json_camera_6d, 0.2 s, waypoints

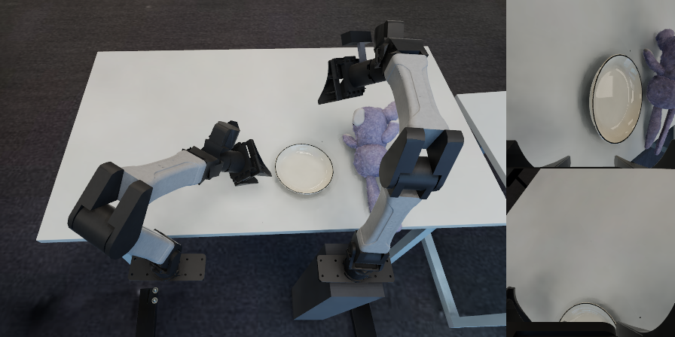R 207 -188 832, -63 0 78, 75 -26 60, 57. L 25 27 870, 62 4 78, 73 -39 -56, 50. Camera 846, 1 -51 -86
{"right": {"position": [0.207, -0.188, 0.832], "rotation": [-0.206, -0.965, -0.164, 0.752, -0.263, 0.604], "gripper": 0.057}, "left": {"position": [0.025, 0.027, 0.870], "rotation": [-0.284, -0.918, 0.276, 0.729, -0.394, -0.560], "gripper": 0.050}}

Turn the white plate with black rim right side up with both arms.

{"right": {"position": [0.207, -0.187, 0.833], "rotation": [-0.200, -0.965, -0.167, 0.756, -0.261, 0.600], "gripper": 0.057}, "left": {"position": [0.015, 0.001, 0.844], "rotation": [-0.288, -0.949, 0.132, 0.789, -0.313, -0.529], "gripper": 0.060}}
